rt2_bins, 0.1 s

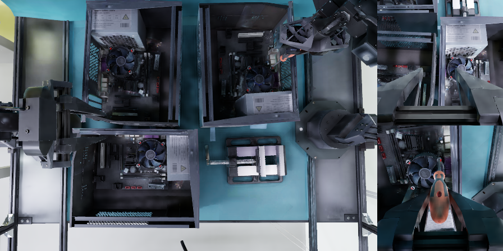R 199 -268 241, 0 1 -100, -6 -100 -1, 21. L 2 186 353, 0 -71 -71, -100 -1 1, 41. Camera -19 14 830, 5 -2 -100, -1 -100 2

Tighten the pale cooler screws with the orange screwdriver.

0 128 128 126 128 128 128 255 128 128 128 128 128 128 103
